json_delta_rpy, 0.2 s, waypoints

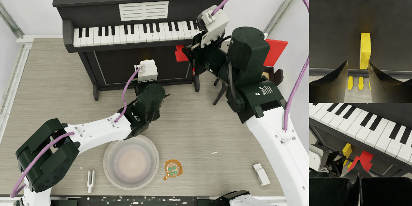R 399 -137 354, 79 56 -24, 58 -81 0, 0. L 443 -18 166, 99 14 -10, 14 -99 2, 35. Camera 12 -44 826, 43 -2 -90, 0 -100 2

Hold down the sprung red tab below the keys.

{"right": {"position": {"x": 0.0, "y": 0.2, "z": -17.5}, "rotation": {"roll": -0.5, "pitch": 1.1, "yaw": 0.0}}, "left": {"position": {"x": 26.3, "y": -6.5, "z": -9.8}, "rotation": {"roll": 1.5, "pitch": 0.9, "yaw": -1.9}, "grip": 0.40}}
